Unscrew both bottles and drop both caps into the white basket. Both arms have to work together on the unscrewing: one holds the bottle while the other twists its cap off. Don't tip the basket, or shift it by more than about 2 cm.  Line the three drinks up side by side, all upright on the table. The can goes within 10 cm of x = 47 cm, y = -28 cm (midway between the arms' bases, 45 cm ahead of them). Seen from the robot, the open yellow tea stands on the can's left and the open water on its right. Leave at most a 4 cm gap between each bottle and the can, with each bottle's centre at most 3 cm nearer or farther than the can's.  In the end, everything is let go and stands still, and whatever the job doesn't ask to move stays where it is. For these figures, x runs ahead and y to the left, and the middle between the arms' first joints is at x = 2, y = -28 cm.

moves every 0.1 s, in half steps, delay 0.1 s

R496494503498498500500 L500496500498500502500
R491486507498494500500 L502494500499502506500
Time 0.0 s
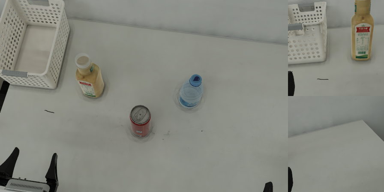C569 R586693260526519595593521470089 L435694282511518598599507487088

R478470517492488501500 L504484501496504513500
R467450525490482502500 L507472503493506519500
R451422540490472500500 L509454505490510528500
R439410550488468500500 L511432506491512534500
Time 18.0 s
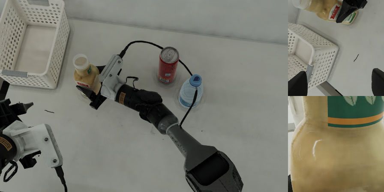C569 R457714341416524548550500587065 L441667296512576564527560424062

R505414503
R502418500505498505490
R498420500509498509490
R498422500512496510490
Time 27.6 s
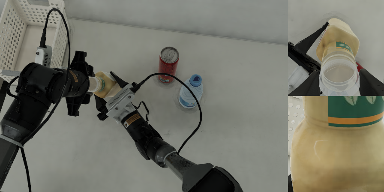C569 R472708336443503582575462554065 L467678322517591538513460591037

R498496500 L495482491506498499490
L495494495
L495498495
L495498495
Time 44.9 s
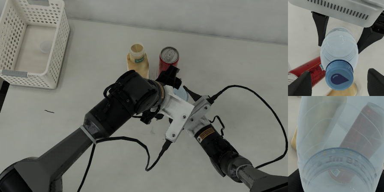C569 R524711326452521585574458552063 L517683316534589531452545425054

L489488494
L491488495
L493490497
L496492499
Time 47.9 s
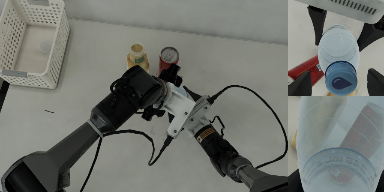C569 R524711326452521585574458552063 L517686318531591529450541424054

hold
hold
L500500500500500500460
L500500500500500500460
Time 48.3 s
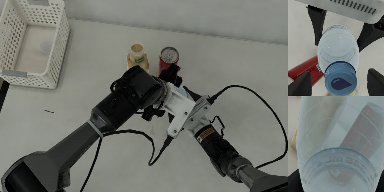C569 R524711326452521585574458553063 L517687318531591529450541424046

L500500500500500498461
L500498500500500498471
L500498500500500500471
L500496500500500500471
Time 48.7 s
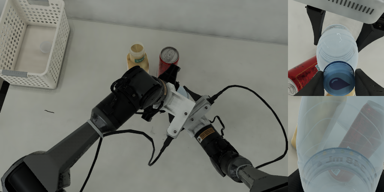C569 R524711326452522585574458553063 L517687318531591529450541424029

L500496500485458484490
L500496500469418470490
L500496500457386458490
L500496500453374455490
L500496498453372455490
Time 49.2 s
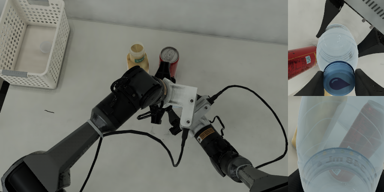C569 R524711326452522585574459553063 L517687318530591529503530405029

L500494498453374455490
L500492498453374455490
L500492498453374455490
L499490496455374454490
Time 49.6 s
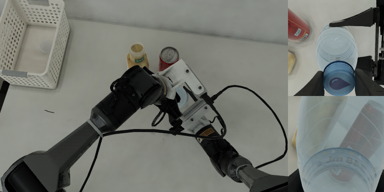C569 R524711326452522585574458553063 L517687318530591529564503423029

L497488496455376454490
R500496500 L497488496455376454490
R500496500 L497490494453376455490
R498496500 L497490496453374455490
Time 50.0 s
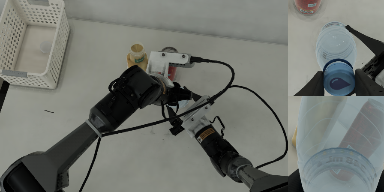C569 R525712326452523585574459553063 L517686318530591529595472488029

R500496500 L497490496455376456490
L497488494455376456490
L497486494455376456490
L493478491471418468490
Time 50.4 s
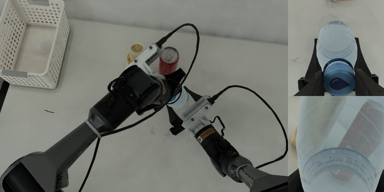C569 R525711326452522585574459553063 L517686318531591529568458560029

L488468488491458479490
L490472489503490491490
L495478493
L497488496
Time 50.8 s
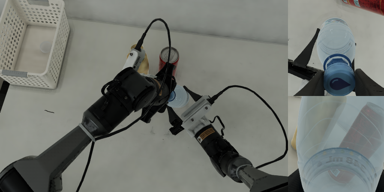C569 R524711326452521585574458552063 L516682317533589531543457579029

L497494496
L499494496
L499494496
L499494496
L498496498
hold
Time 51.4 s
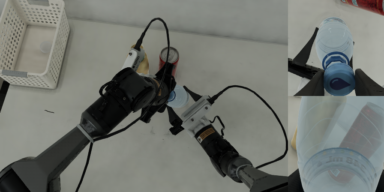C569 R524711326452521585574458552063 L516681317534589531543456579029

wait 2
L492500503
L485500508500498502490
R500502502 L467498519503498504490
L448496532505496505490
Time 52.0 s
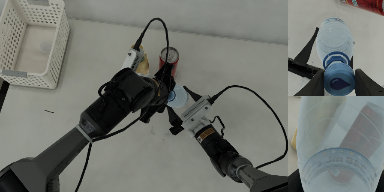C569 R524711326452521585574458552063 L515681317533589531542456579029

R510502511494500503490 L420494549507494509490
R515500518493500507490 L404492557510494511490
R529498534486500514490 L391490565510494511490
R539494547483500521490 L385490568512494510490
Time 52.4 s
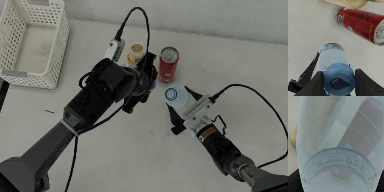C569 R526712327451524584575461554063 L502680324529589535541455580029

R550498565476498528490 L383490568512494512490
R554504575470498531490 L385492568512492512490
R549510580470496531490 L385494566512494512490
R540514579472496529490 L383496566512494512490
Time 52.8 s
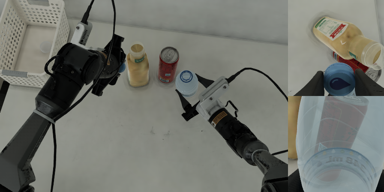C569 R534711338446527580579482559063 L480678336521588542539453579029

R527522569477496524490 L382500564512494512490
R517528560481498519490 L382502564512494512490
R511530543488500512490 L382510562510494515490
R509526531493502507490 L380516563510494515490
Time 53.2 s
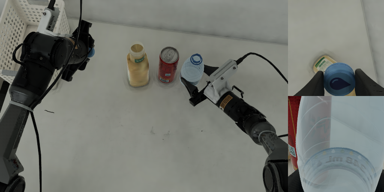C569 R537716347440529575577497563063 L463677345514587548539451578029

R509516521497504505490 L382528561508496515490
R509506517501506504490 L382538561507496517490
R508494515503506504490 L383548556503498518490
R508488515505506503490 L385556554502498516490
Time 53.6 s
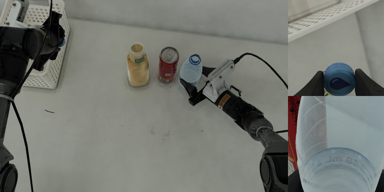C569 R537721348439532573577500564063 L440681354504585552540451577029

R508486515505508503490 L390564547500500516490
R510486515505508503490 L395566544500502516490
R510486515503508504490 L414562535500502514490
R508486513503508506490 L430556529500502510490
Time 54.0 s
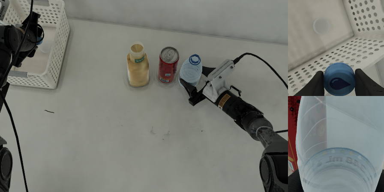C569 R537721348439532573577499564063 L425689359497586551544455578029

R508486511503506504490 L453542521501502508490
R505490509 L466528517501502506490
R503492506 L482516513
R500496502 L489508510
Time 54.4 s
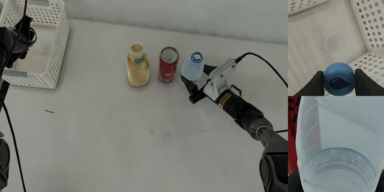C569 R538720349441530575578500562063 L417696361494586550546458578029

L493502509
L495502509
L495502509
L495502509
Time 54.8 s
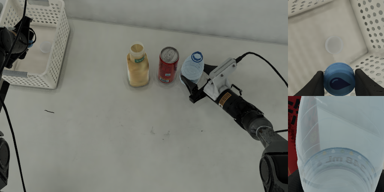C569 R538720350441530575578500562063 L417697362494586550546458578029

L497502507
L497500505
hold
hold
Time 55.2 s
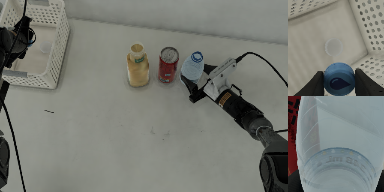C569 R538720350441530575578500562063 L416697362494586551546458578029

hold
hold
R500502500 L502498502502500498533
R500504500 L502498502502500500533
R500508500 L500498500500500500527
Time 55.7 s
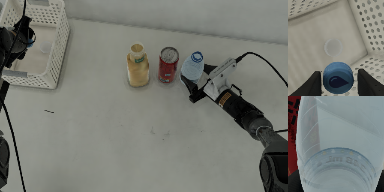C569 R538720350441530575578500562063 L416697363494586551546457578044

R500512500 L500500498500500500507
R500516500498500500519 L501494494
R500518500498500502519 L500488490
R500514500498500502515 L502474475
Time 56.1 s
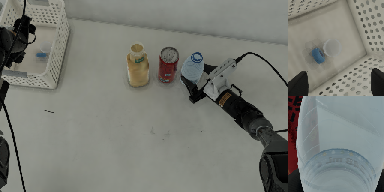C569 R538719350441529575578499562072 L416697363494586551546457577060

R501524496 L504460461
R505534491491500497500 L507442440
R507534491491500495500 L507434426
R513530482491500495500 L507444426
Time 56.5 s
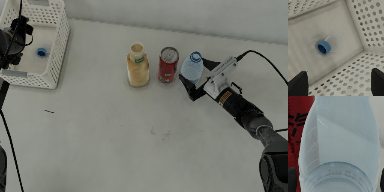C569 R537717351440525576578499562080 L417690358494585553546456577060

R520526473491502495500 L506456430
R532522455491500495500 L504474447
R540524441489500496500 L502488459494500499500
R544516429487500496500 L502498475494500499500
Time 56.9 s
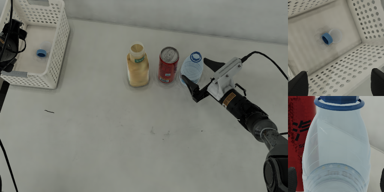C569 R541713347441524577579498561080 L417680348494584554546455576060

R544512418487498496500 L502506484494500499500
R537506413487498496500 L502510490
R533504410487498496500 L501510492
R524508417485498496500 L503510491
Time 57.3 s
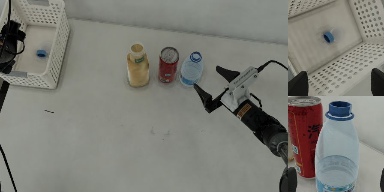C569 R547706337441523577579497561080 L417680347494584553546455576060

R517514427486498498500 L501510492
R510528444484500498500 L501508492
R506540459482500499500 L501506496
R504550473480500499500 L500504498
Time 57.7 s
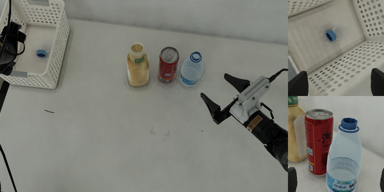C569 R549699328440522577578495562080 L418681346494585552546456577060

R505558481480500499500 L500502498
R506562485480500499500 L500500500
R506564485480502499500
R504562485480502499500
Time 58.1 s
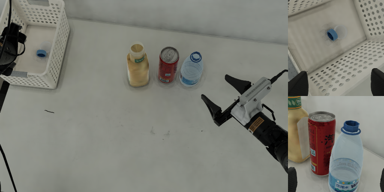C569 R549697327440522577578495562080 L418681346494586551546457577060

R504562487482502499500
R505554491484502498500
R505542493488502498500
R504524497492502499500
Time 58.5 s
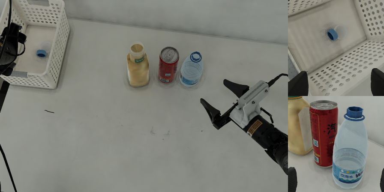C569 R550703325440526576578499562080 L418681346494586551546457578060

R502512500
R502504500
hold
hold
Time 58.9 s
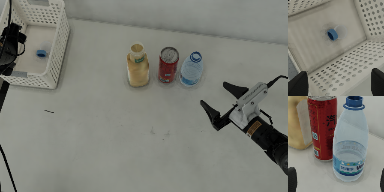C569 R550705325441528576579500562080 L418681346494586551546457578061

hold
hold
hold
hold
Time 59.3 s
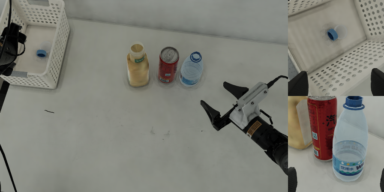C569 R550705325441528575579500562080 L418681346494586551546457578061

hold
hold
hold
hold
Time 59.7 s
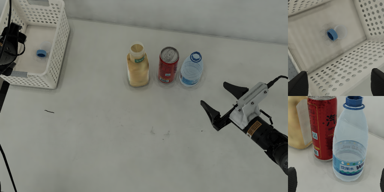C569 R550705325441528575579500562080 L418681346494586551546457577061

hold
hold
hold
hold
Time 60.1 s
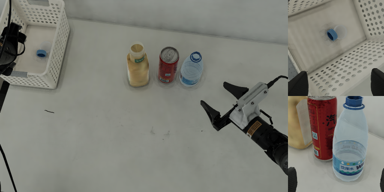C569 R550705325441528575579500562080 L418681346494586551546457577061

done
